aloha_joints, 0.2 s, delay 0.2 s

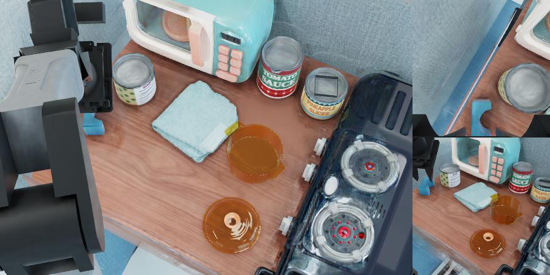R joints 38 101 61 -21 5 8, 299 227 51, 42 23 -88, 49 -87 1, 42. Camera -15 -140 858, 39 20 -90, 46 -89 0
[0.670, 1.771, 1.063, -0.366, 0.084, 0.137, 0.57]

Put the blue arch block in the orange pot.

[0.668, 1.827, 1.051, -0.297, 0.083, 0.135, 0.58]
